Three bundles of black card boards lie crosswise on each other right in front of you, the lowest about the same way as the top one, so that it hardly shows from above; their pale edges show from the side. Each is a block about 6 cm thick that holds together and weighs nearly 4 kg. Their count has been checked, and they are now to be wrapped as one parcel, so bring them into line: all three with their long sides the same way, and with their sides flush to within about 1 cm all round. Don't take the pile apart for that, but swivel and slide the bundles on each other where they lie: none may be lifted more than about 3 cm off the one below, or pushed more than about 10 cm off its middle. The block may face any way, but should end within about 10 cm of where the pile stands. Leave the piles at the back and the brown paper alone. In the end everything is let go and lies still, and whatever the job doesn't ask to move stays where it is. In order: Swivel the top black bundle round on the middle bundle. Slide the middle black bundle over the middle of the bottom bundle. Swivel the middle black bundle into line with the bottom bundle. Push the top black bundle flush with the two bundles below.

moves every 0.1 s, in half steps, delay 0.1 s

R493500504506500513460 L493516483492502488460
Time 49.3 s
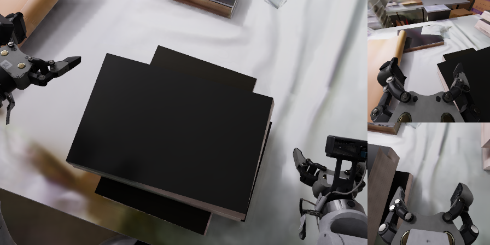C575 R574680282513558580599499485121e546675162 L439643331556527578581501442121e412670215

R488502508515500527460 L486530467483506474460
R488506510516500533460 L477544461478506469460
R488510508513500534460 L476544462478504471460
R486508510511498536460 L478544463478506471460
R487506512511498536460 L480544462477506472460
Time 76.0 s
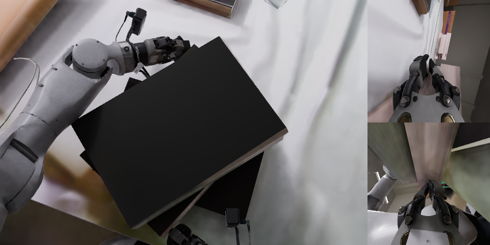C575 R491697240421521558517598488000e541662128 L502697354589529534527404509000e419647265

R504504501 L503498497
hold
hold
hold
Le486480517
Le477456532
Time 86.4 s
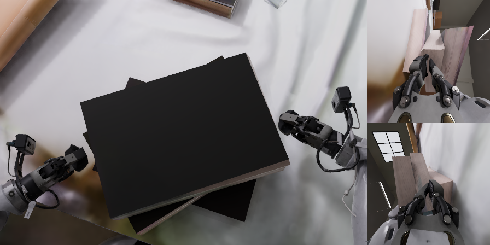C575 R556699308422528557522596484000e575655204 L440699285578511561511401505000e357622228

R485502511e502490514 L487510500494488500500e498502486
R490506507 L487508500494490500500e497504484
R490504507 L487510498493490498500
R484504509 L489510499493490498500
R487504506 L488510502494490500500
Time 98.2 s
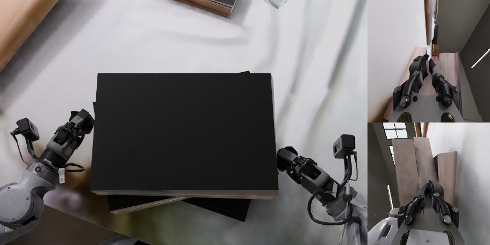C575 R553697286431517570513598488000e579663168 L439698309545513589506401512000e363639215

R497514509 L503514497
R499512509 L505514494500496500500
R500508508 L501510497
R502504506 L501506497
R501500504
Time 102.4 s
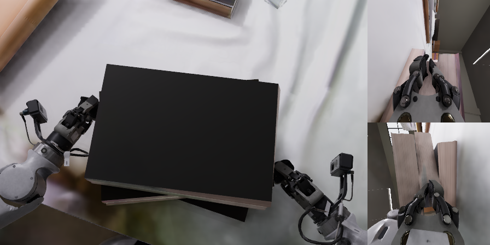C575 R551696277437516576511599488000e577662155 L444696318552513584508401511000e365641220

R476490482 L519478509503508495500
R475490480 L519478509503508497500
R475490480501496504500 L519478509503506497500
R476490482 L519478509503506497500
R476492482501498504500 L519478509505508496500
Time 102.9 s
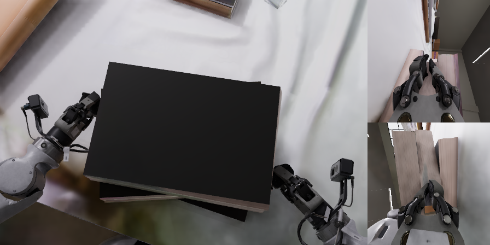C575 R550695275438516577510599488000e577661152 L445696320554514583508401511000e365641222

R476490482 L519478509505508496500
R475490480 L519478507503508497500
R475490480 L519478507503508497500
R476490482501496504500e489502485 L519478507503508497500
R476490482e486502483 L519478509503506497500
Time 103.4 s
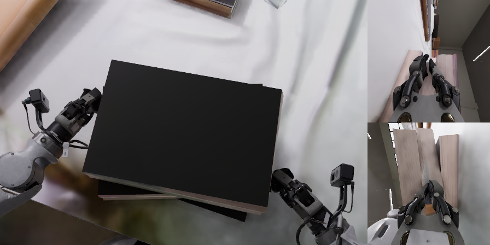C575 R550694273439515578510599488000e577660149 L446695322557513581508401511000e365641223

R474492483501498504500 L519478509503506497500
R474492483 L521478508503508495500
R474492483 L521480506503508495500
R475490480503496503500 L521480506503508497500
R475490480 L521480506503508497500
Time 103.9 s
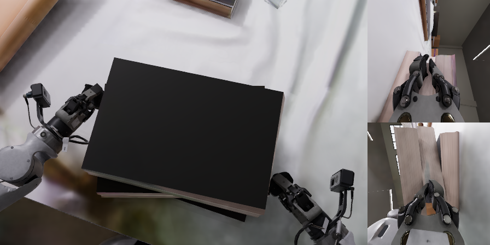C575 R549693270441514579509599489000e575660146 L447694324560513579508401510000e366641225

R476490482 L521480506503508497500
R476490482501496504500 L520480504503506497500
R476490482 L520480504503506497500
R476490482501498504500 L520480504503508497500
R476490482 L522480504501508496500
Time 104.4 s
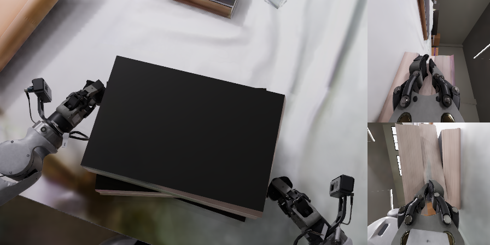C575 R548692268442514580508599489000e574659143 L448693326562513578509401510000e366641226

R477492486 L520482502501506496500
R478494490 L518482499503506497500
R479494492 L516484497503504497500
R479494492 L516484497503504497500
R479494492 L516484497503504497500
R479494494 L516484497503504497500
R479494494 L516484497503504497500
R479494492 L515484495503504497500
R479494492 L515484495503504497500
R479494494 L516484497503504497500
R479494494 L516484497503504495500
R479494492 L516484497503504495500
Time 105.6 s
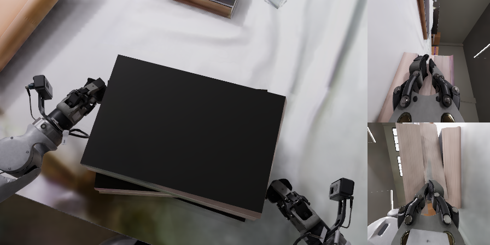C575 R548692267442513581508599489000e574658142 L449692327563513577509401510000e366641227

R479494492 L515484495503504497500
R479494494 L515484495
R479494494 L516484497
R492498496500498500500 L507496496499502498500
R508502500498502501500 L496506495498500501500
R512516511 L492518494498502501500
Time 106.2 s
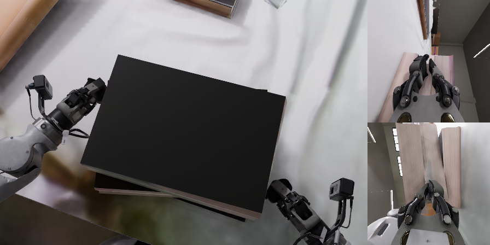C575 R548692267443513581508599489000e574659143 L448692327563513577509401510000e367641227

R515530522 L487532493498504501500
R508534531500502500500 L490538495498504501500
R499534532 L499536496500504500500
R491520519 L504520499
R488506508 L506508498
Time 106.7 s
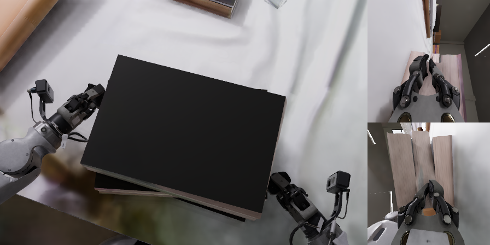C575 R549699273443514581508599489000e573662148 L447700326565514575509401511000e368644227

R486498502 L506498500
R485498500 L508500500
R482498497 L508498500
R479496494501496502500 L510496499
R475494493501494504500 L510494499
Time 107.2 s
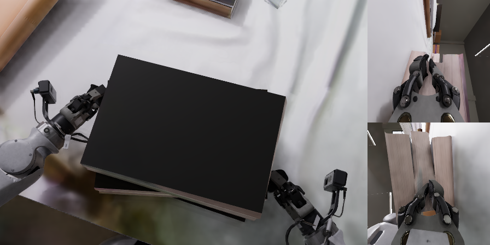C575 R549699273445514582509599489000e572663148 L449700326565514575510401510000e369645227

R473494494501492504500 L510492499501502497500
R471492488501492504500 L513488502
R468490485501494504500 L518484505503506495500
R467490483501494504500 L520480504503508495500
R469490482501494504500 L522478504503508497500
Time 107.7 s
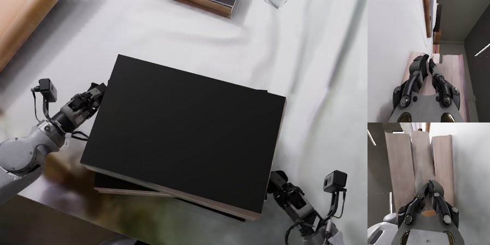C575 R548699272445514582508599489000e572662147 L449699327566514574509401510000e369645227

R469488482503494501500 L524478503503508497500
R469488482503496501500 L526478502503508495500
R471488482 L526478502503508495500
R471488482501494504500 L526478502503508495500
R472488484501494504500 L525478501503508495500
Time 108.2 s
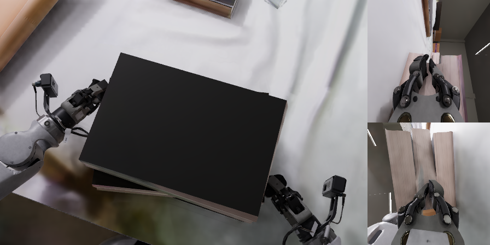C575 R547698270446514583509599489000e571661144 L450698329568514572510401510000e370645229

R472488484 L525478501503508495500
R472488484501496504500 L527480500503508495500
R472488484e486500483 L528480502503508495500
R472488484 L527480500503508495500
R472488484501496504500 L527480500503508495500
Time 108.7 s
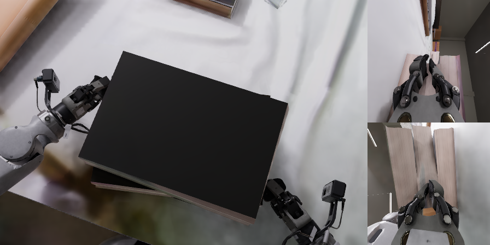C575 R546697268447514583508599489000e570661141 L451697330570514570510401509000e371645230

R470488484 L527480500503508495500
R470488484 L527480500503508495500
R472486484501496504500 L527480500503508495500
R472486484 L527480500501508496500
R472486485 L527480498501508497500
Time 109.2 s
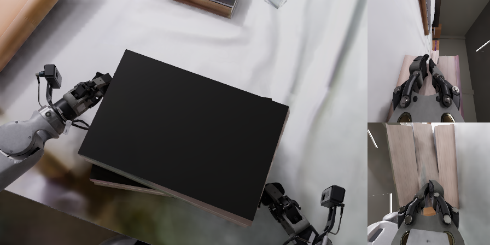C575 R545696265448514584508599488000e569660138 L452696332571514569510401509000e372645232

R472488485503496501500 L529480497503510497500
R472486485 L529480497503510495500
R472486484 L529480497503508495500
R472486485501496504500 L529480497503508495500
R472486485 L529480497503510495500
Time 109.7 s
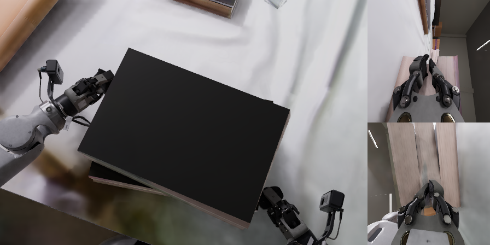C575 R544695263449514585508599488000e568659136 L454695334573514567511401509000e372645233

R472486485 L529480497503510495500
R472486485503496503500 L529480497503508495500
R472486485 L529480497501508496500
R472486485501498504500 L529480497501508496500
R476488489 L528482496503508495500
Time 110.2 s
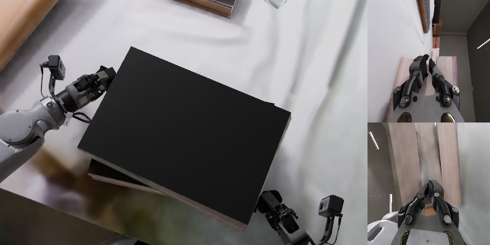C575 R543694261451514586507599488000e568658134 L455694335575514564511401509000e373646235

R477490493501494502500 L525484492503506495500
R477490494503494501500 L522486491503506495500
R477490494503494501500 L522486491503506495500
R477490494501494504500 L522486491503506495500
R477490494501494504500 L522486491501504496500
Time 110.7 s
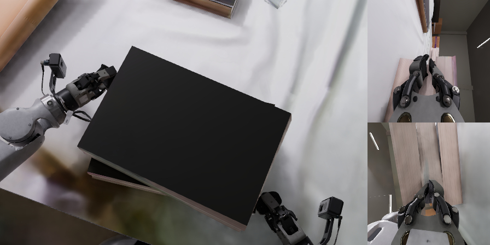C575 R543694261451514586508599488000e567657133 L455694335576513564511401508000e374646235

R477490494501494504500 L522486491501504496500
R477490494503494503500 L522486489501506496500
R477490494503494503500 L522486489501506496500
R477490494501494504500 L522486489503506497500
R477492494501494504500 L522486489503506497500
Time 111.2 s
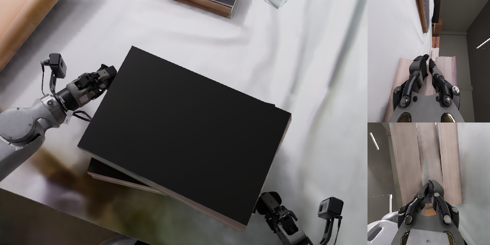C575 R543694261451514586507599489000e567657133 L455694336576513564510401508000e374646235

R477492494501494502500 L522486489503506495500
R477490494501494502500 L522486489501506496500
R477490494501494502500 L522486489501506496500
R477490494503494503500 L522486489501506496500
R477490494503494503500 L522486489503506497500
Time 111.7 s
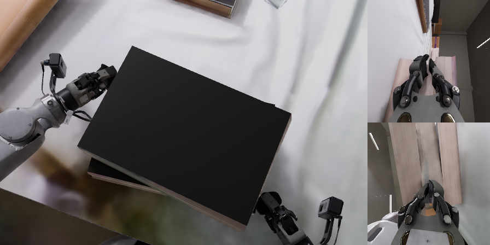C575 R543694261451514586508599488000e567657133 L455694336576513564510401508000e374646235

R477492494503494503500 L522486489503506497500
R478492496501494504500 L522486489501506496500
R478492496501494504500 L522486489501506496500
R478492496 L522486489501506497500
R478492496 L522486489503506497500
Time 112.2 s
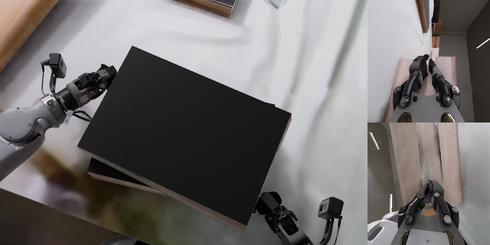C575 R543694261450513586507599489000e567657133 L455694336576514564511401509000e374646235

R478492496 L522486489503506495500
R478492496 L522486489503506495500
R478492496 L522486489501506496500
R478492496 L522486489501506496500
R477492493 L524486490501506496500
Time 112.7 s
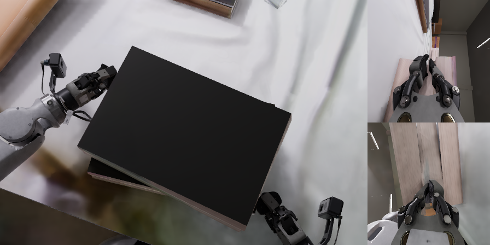C575 R543694261450513586507599489000e567657133 L455694336576513564510401508000e374646236

R476490491501496502500 L527484492503508497500
R476490489 L529484493503508497500
R475490487 L529484493503508495500
R477490486 L529484493501508496500
R477490486501496504500 L529484493501508496500
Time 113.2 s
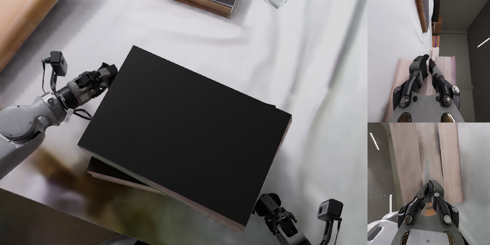C575 R542693259451514586507599488000e567656131 L456694336577513563511401508000e374646236

R477490486 L531484492501508496500
R477490486503498503500 L531484492501508496500
R477490488 L531484492503510495500
R477490488 L531484492503510495500
R477490488 L531484492501508496500
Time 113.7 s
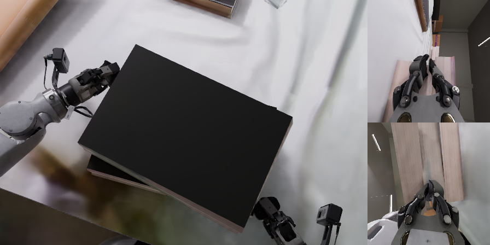C575 R541693258452513587507599489000e566655129 L458693338578513561511401508000e375646238

R477490488501496502500 L531484492501508496500
R477490488 L531484492503510495500
R477490488 L531484491503510495500
R477490488501498502500 L531484491501508496500
R477490488 L531484492501508496500
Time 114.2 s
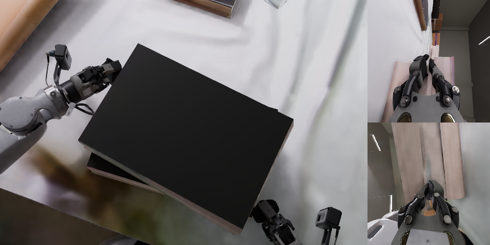C575 R541692256453513587507599489000e565654128 L459693339579514559512401507000e376646239

R476490489 L531484492501508496500
R476490489 L531484492502508493500
R476490489 L531484491502510493500
R475490487 L532484490501510496500
R476490489 L531484491501508496500
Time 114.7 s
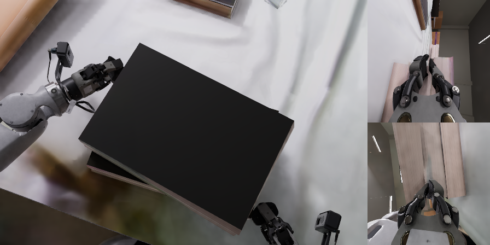C575 R540692255454513588507599488000e565653126 L460692340581514558512401507000e377647240

R477492493 L530486489501506496500
R477492494 L527486487503506495500
R477492494 L527486485503506495500
R477492494 L527486485501506496500
R477492494 L527486485501506496500
R477492494 L527486485501506496500
R477492494 L527488485503506495500
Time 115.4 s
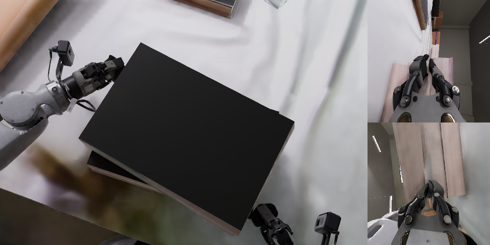C575 R540692254454513588507599488000e564653126 L460692340581514558512401507000e377647240

R477492494 L527486485503508495500
R477492494 L527488485501508496500
R477492494 L527488485501506496500
R477492494 L527488485501506496500
R477492494 L527488485501506496500
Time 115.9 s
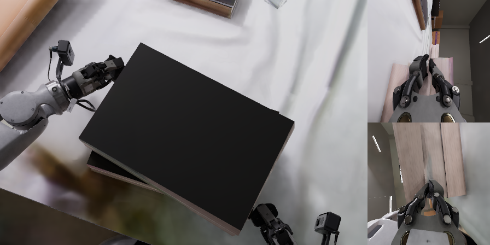C575 R540692254454513588507599488000e564653126 L460692340580514558512401507000e377647241

R477492493 L527486485501506496500
R476490491 L529486485501506496500
R474490491 L529486485501508496500
R474490491 L529486485501508496500
R474490491 L529486485501508496500
R475490493 L529486485503506495500
R477492493 L528486483503506495500
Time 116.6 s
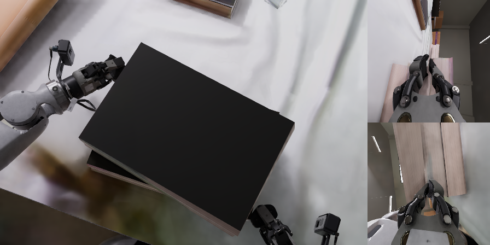C575 R539692254454514588507599488000e564653125 L460692340581514558512401507000e378647241

R477492494 L528486483500506494500
R477492494 L528486483500508494500
R477492494 L528486483501508496500
R477492494 L528486483503508495500
R477492494 L528486483503508495500
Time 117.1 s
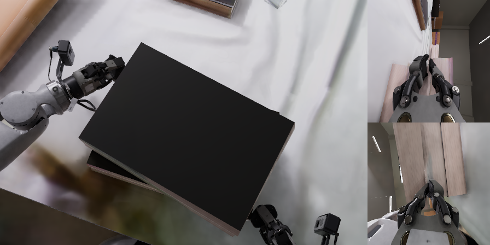C575 R539692254454514588507599488000e565653126 L460692340580514558512401507000e377646240

R477492494 L528486483503508495500
R477492494 L528486483501508496500
R477492494 L528486483501508496500
R477492494 L529486485501508496500
R477492494 L528486483501508496500
R505494503501498502500 L498492488499506498500
R531496513498502501500 L469496495497502499500
R531498513 L472498496
R536492529501500497500 L468498477501502502500
R536484543 L467488447502506499500
R544478555502498499500 L459488435500506500500
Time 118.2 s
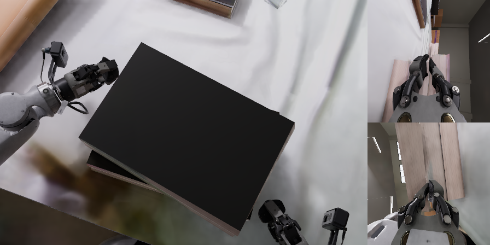C575 R546690259454514588507599488000e567654130 L454689335582513555511401507000e373643238

R530484537 L474494456
R526488542502496499500 L480496454500506500500
R523490554501494502500 L478490442501508497500
R529484568e514530565 L472494429498508501500
R520488546502498499500e505520544 L483498451e472460492
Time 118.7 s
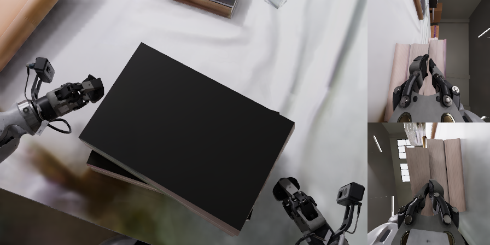C575 R553687271451513586506599489000e572659140 L448687321585512551510401506000e364634232

R517488543502496499500 L483498451500506500500
R517494547 L482494441500508500500
R518490553502498499500 L479500438498508501500
R513492542503498501500 L483498451498508501500
R511494536 L490500459498508501500
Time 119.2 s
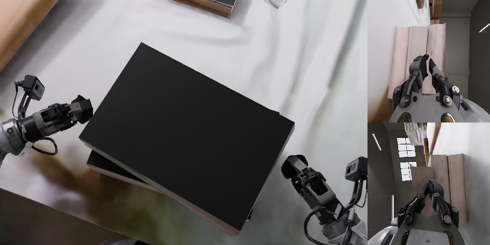C575 R556686281449512585507599490000e574663151 L444686310588511546510401505000e359625230

R509496531498498501500 L496496466500506500500
R506496527 L497498471500506500500
R505496522 L497498478
R503498516 L499498482500504500500
R502498514500498500500 L499498482
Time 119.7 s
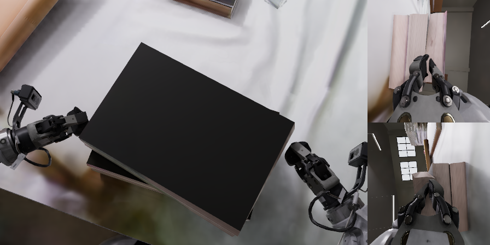C575 R558685288448512585507599490000e575664158 L443685302590511542510401505000e357620230

R502498514 L499498484498504501500
R504498513 L499500484
R502500514 L499500484500504500500
R500500508 L498500488
L500500494
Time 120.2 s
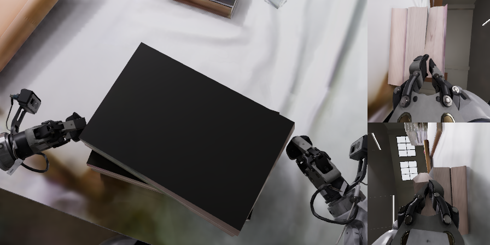C575 R559684291448512584507599490000e575664161 L443685299591511540510401505000e356618230

Le500504492
Le500506492
hold
hold
hold
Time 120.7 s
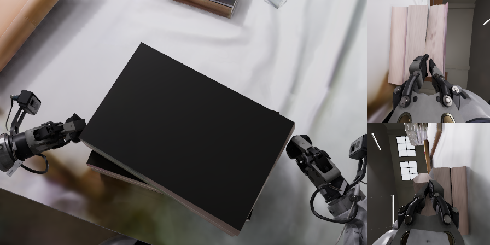C575 R559685291448512584507599490000e575664162 L443685299591512540511401505000e356619229

hold
hold
hold
hold
R495500504 L508502500
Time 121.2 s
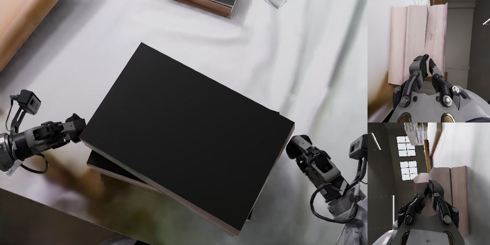C575 R559685291448512584507599490000e575664162 L443685299591512540511401505000e356619229

R488500508 L516500499
R486498509 L516496499
R490496507503498501500 L513496496
R491492511 L507494489
R490486516503496501500 L507490481
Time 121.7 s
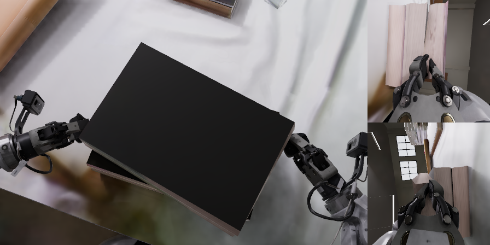C575 R558684293447512584507599490000e575665163 L445685299590512541511401505000e356619229

R489482518 L507486475e494488494
R487480519503496501500 L508486472501502497500e496488493
R487480519503494501500 L508486472
R485480519503494501500 L510486472
R485482519503494501500 L510486472
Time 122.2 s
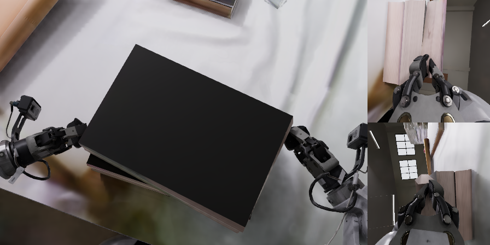C575 R557682297445513583508599489000e576665167 L445683295590512542511401505000e355615229

R484482517503494501500 L509486474501502497500
R486484515503494501500 L507486477
R486484515503496501500 L508486479501502497500
R485486513 L509488481e498492494
R485486513503496501500 L509488481499502498500e498494492
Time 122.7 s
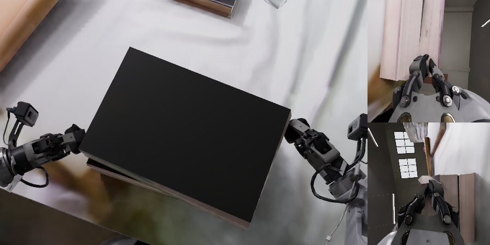C575 R557681300444513582508599489000e576664171 L444681291589512543511401505000e355610230

R485486513503494501500 L509486481
R485486511503494501500 L507488483501502497500
R485488507 L509490487
R487490504 L510492491
R488492502 L508492491
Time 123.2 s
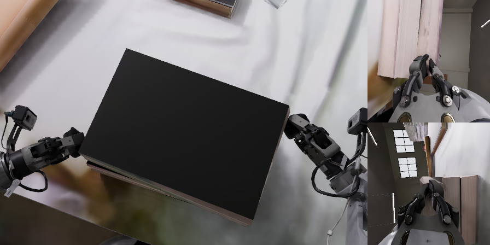C575 R557680302442513581508599489000e577664174 L444680290589512544510401505000e354609230

R488492502 L508492491
R488492502 L508494493
R488492502 L508494493
R488492502 L508494493
R488492502 L508494493
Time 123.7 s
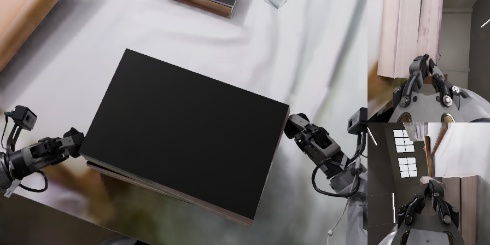C575 R557680302442513581508599489000e577664174 L444680290589511544510401505000e354608230

R488492502 L508494493
R488492502 L508494493
R488492502 L508494493
R488492502 L508494493
R488492502 L508494493
R486490502 L507492489
R485488505 L508492485
R483486507 L507492483
R481486508 L507492481
R481486508 L507492481
R481486506 L507492481
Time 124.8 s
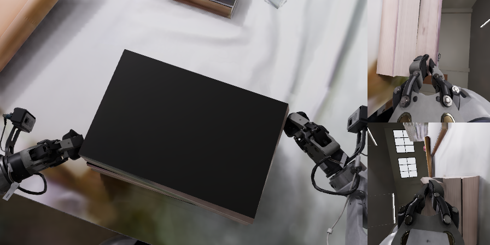C575 R556679303443514581508599489000e577664175 L444679288589511544510401505000e354607231

R481486508 L507494481e498496494
R481488508 L507494481e496500489
R483490505 L508496485
R484492503 L507496487
R484492501 L507496489
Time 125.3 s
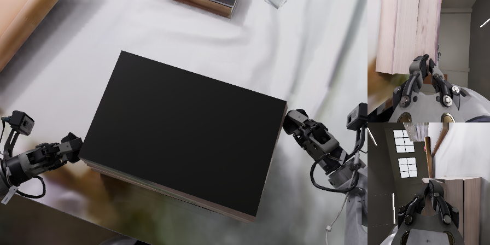C575 R556678304443514581508599489000e576664176 L444679287589511544510401505000e354606230

R484492501 L507496489
R484492501 L508496491
R484492501 L508496491
R484492501 L508496491
R484492501 L507496489
R484492501 L507496489
R484492501 L508496491
R484492501 L508496491
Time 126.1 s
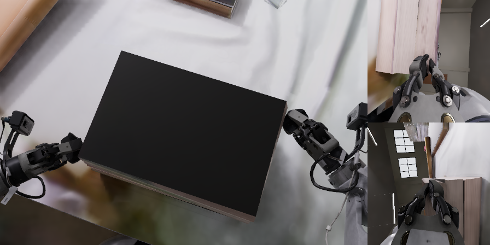C575 R556678304443513581508599489000e576664176 L444679286589511544510401505000e354606230

R484492501 L508496491
R484492501 L508496491
R483492499 L507496489
R483492499 L508496485
R482492497 L507496483
R482492497 L507498483e495508478
R482492497 L508498485e495510476
R482492497 L509496487
R482494497 L509498487
